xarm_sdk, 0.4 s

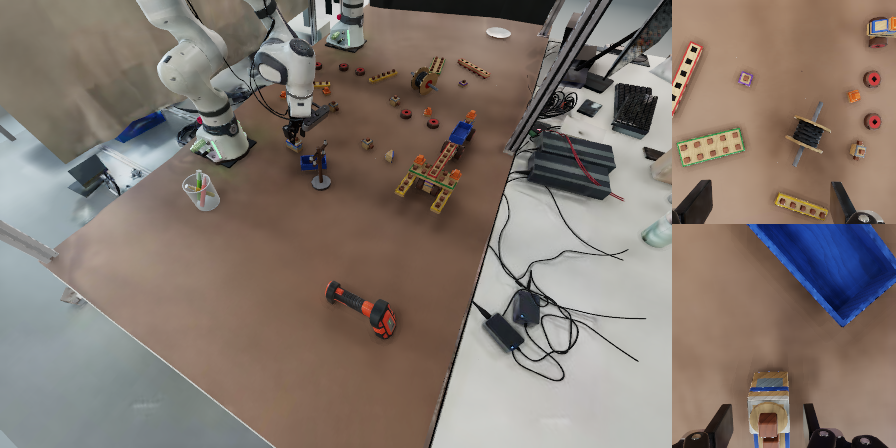R 243 -396 63, -21 2 -98, -14 -99 1, 53. L 565 405 459, 9 -25 -96, -8 -97 24, 82. Camera 821 -1087 765, -29 48 -83, 87 49 -2
right.set_servo_cartesian([243.5, -396.1, 63.3, 179.2, 11.8, -8.4])
right.set_gripper_position(514)
left.set_servo_cartesian([564.9, 405.2, 459.1, 166.0, -6.2, -3.4])
left.set_gripper_position(791)

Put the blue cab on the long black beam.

right.set_servo_cartesian([236.1, -394.0, 49.5, 179.8, 12.0, -8.6])
right.set_gripper_position(513)
left.set_servo_cartesian([565.1, 405.1, 459.1, 165.9, -6.2, -3.4])
left.set_gripper_position(789)
